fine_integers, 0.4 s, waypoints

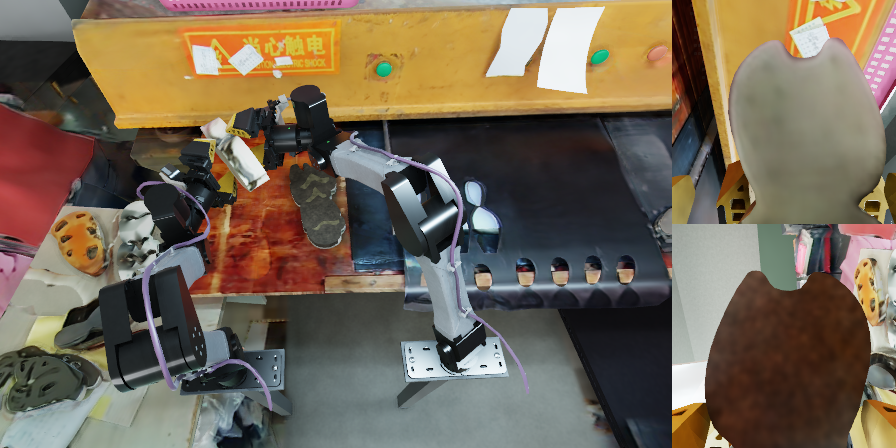R 416 195 372, 11 99 -14, -2 -14 -99, 72. L 381 235 357, 95 -32 0, 4 13 99, 93. Camera -154 4 970, 51 -1 -86, -5 -100 -2
41588,19541,37175,-17056,941,-771,7188,38115,23527,35671,12609,10410,8627,9300

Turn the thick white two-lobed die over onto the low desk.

41589,19541,37180,-17054,939,-774,3046,38834,23420,36883,12542,10182,8811,9289
